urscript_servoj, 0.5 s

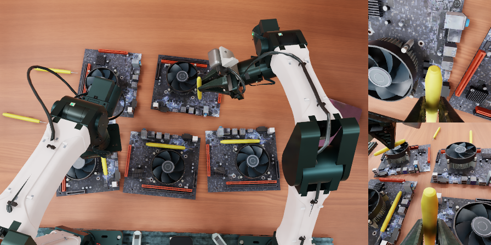R joints 8 132 108 -76 -67 -91, 396 -41 156, -19 90 -39, 98 14 -16, 10. L joints -15 93 64 -69 -6 -27, 239 205 106, -10 12 -99, 21 -97 -14, 10. Camera 148 1 863, 21 0 -98, 4 -100 1
servoj([0.1373, 2.3081, 1.8900, -1.3272, -1.1608, -1.5876]) # right
rq_move(227) # right
servoj([-0.2665, 1.6145, 1.1149, -1.2091, -0.0968, -0.4716]) # left
rq_move(227) # left

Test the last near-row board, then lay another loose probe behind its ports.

servoj([0.1161, 2.3471, 1.9252, -1.3727, -1.1991, -1.6629]) # right
rq_move(255) # right
servoj([-0.2329, 1.7936, 1.1884, -1.2392, -0.1127, -0.3980]) # left
rq_move(255) # left
